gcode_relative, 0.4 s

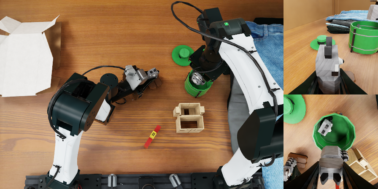R 344 -182 147, 1 0 -100, -74 -67 0, 32. L 376 -23 55, 49 -86 -14, -87 -49 -3, 27. Camera 29 35 866, 32 -3 -95, -1 -100 2

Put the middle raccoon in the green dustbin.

T1 G91 G1 X1.9 Y-1.1 Z0.1 A0.0 B0.0 C0.0 S25.9
T2 G91 G1 X-0.3 Y-0.5 Z0.1 A0.1 B0.0 C0.2 S20.7
